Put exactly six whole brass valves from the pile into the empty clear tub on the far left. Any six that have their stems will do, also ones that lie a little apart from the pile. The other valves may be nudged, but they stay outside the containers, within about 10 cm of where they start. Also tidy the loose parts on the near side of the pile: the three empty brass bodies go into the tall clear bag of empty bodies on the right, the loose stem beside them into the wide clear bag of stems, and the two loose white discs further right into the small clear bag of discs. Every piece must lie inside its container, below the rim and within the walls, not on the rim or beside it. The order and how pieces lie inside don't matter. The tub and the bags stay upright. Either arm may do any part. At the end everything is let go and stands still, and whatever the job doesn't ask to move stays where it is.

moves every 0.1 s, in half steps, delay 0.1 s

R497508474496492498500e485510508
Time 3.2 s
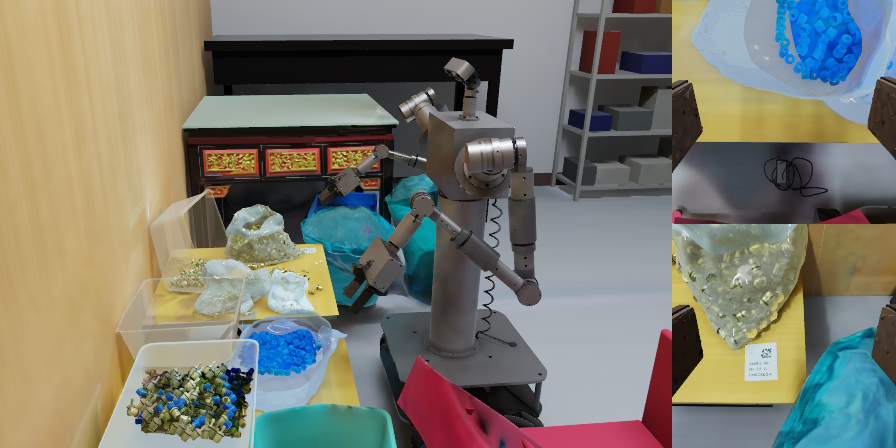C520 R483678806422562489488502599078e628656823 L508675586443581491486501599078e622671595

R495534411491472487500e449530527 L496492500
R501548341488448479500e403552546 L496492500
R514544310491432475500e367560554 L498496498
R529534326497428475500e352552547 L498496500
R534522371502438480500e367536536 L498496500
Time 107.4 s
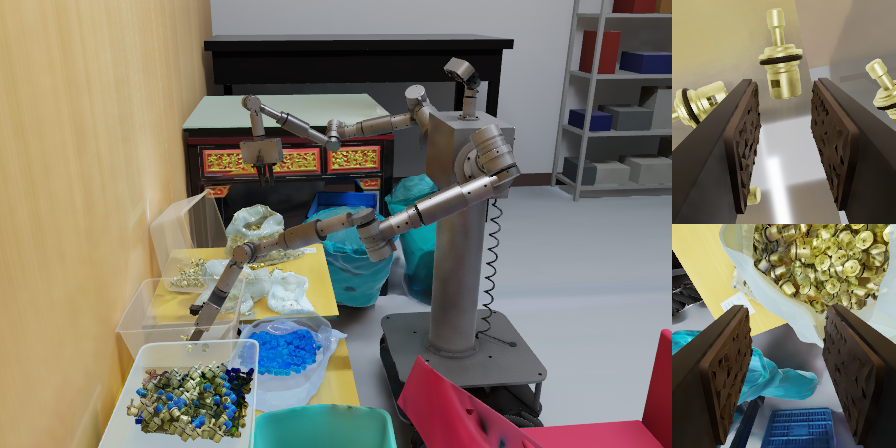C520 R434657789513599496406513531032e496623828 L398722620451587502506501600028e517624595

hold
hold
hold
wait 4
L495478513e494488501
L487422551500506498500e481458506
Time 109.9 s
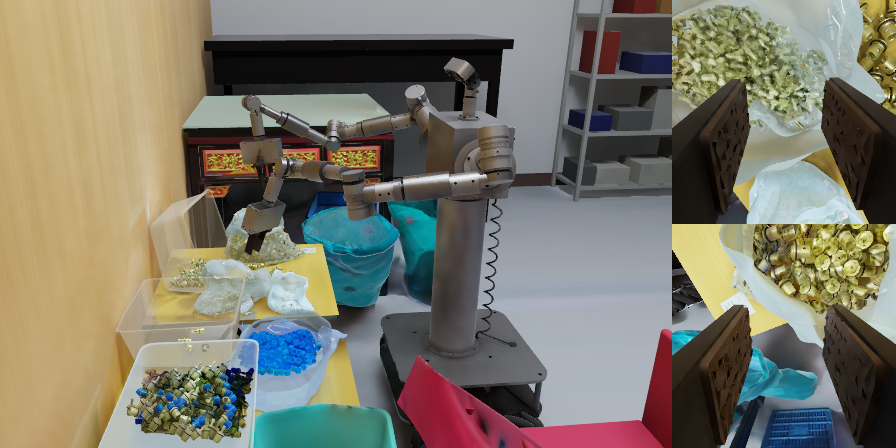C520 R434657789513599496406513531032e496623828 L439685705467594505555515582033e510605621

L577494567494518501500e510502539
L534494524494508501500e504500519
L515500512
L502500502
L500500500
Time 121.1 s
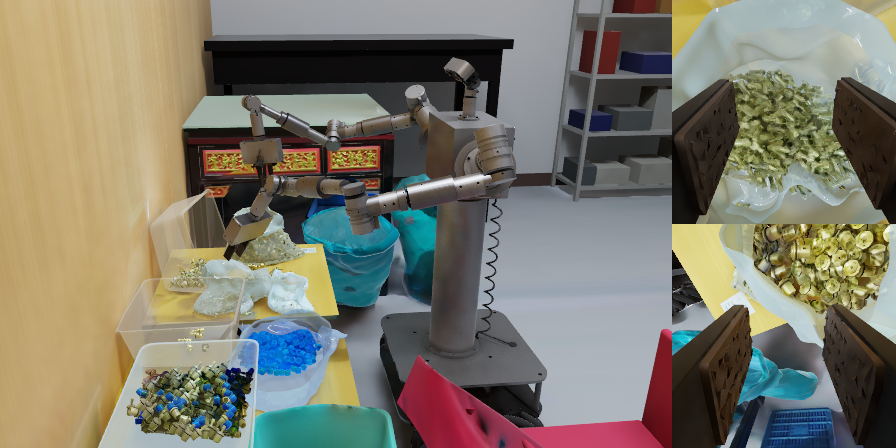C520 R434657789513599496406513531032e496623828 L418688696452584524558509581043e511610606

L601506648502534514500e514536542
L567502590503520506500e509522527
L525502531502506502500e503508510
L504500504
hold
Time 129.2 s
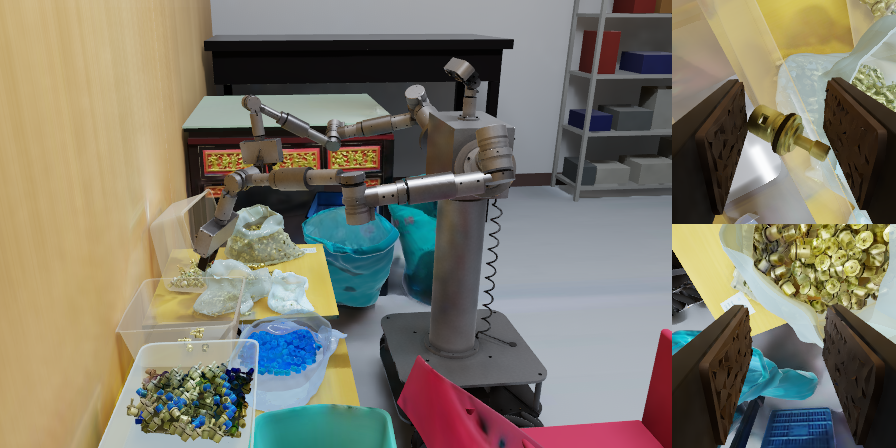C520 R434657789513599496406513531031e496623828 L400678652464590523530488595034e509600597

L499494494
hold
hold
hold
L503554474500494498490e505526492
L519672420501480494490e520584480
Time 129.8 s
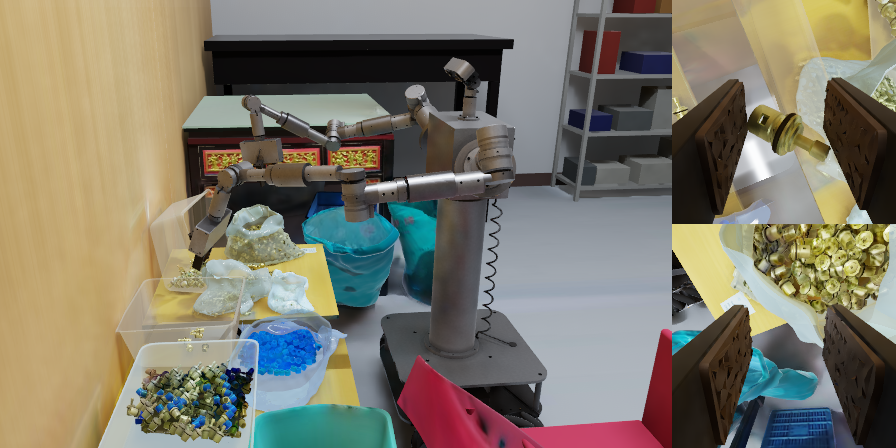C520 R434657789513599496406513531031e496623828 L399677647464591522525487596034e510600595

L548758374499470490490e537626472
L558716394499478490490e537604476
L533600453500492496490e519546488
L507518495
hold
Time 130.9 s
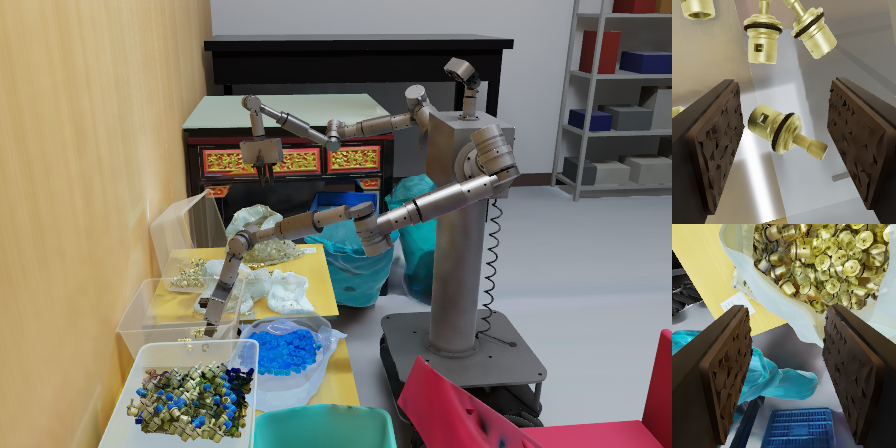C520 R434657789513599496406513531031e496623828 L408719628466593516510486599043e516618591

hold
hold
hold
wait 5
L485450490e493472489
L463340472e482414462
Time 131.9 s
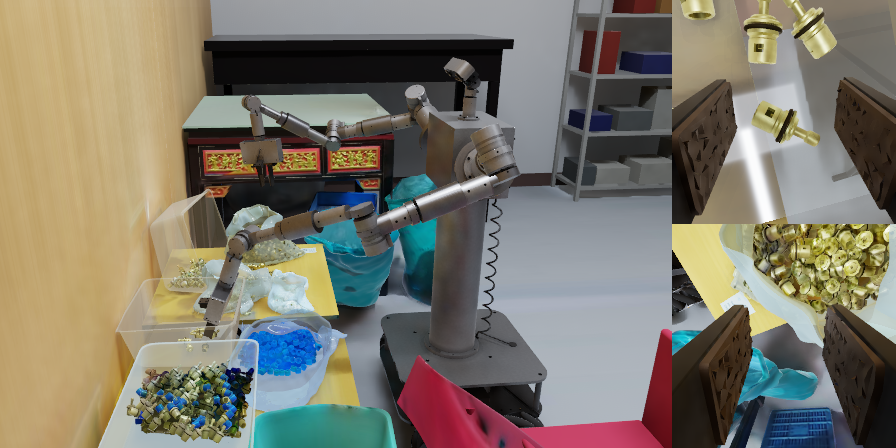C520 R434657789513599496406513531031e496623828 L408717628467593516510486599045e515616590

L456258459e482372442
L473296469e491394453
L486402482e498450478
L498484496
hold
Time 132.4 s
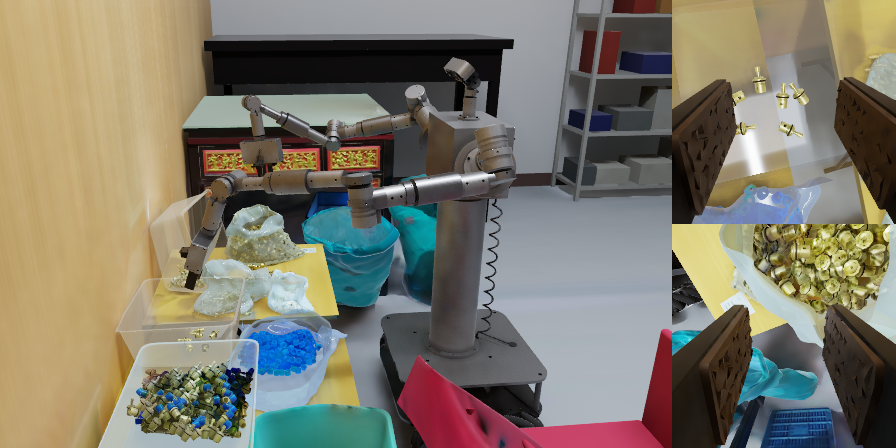C520 R434657789513599496406513531031e496623828 L400677620465592516509486599045e513596581

hold
hold
hold
hold
hold
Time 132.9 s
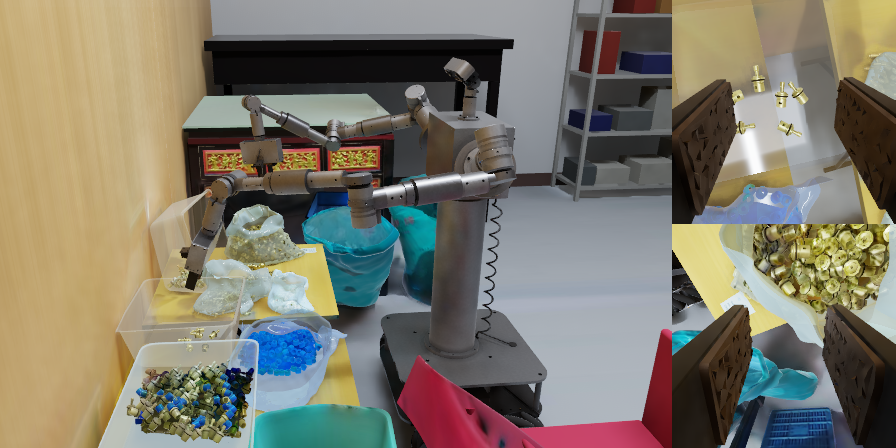C520 R434657789513599496406513531031e496623828 L400677620465592516509486599045e513596581

hold
hold
hold
hold
hold
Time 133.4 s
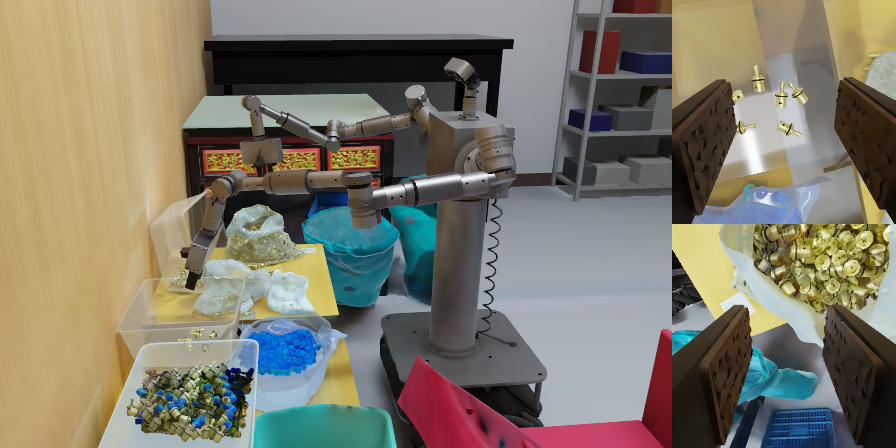C520 R434657789513599496406513531031e496623828 L400677620465592516509486599045e513596581

hold
hold
hold
hold
hold
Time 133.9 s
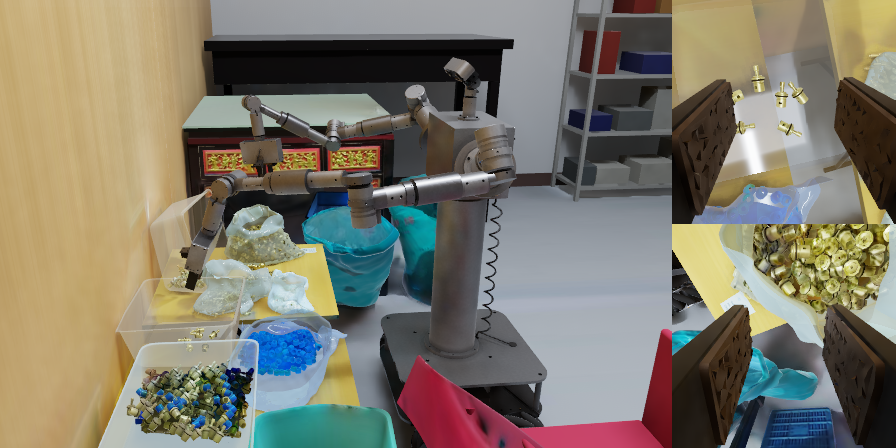C520 R434657789513599496406513531031e496623828 L400677620465592516509486599045e513596581

done
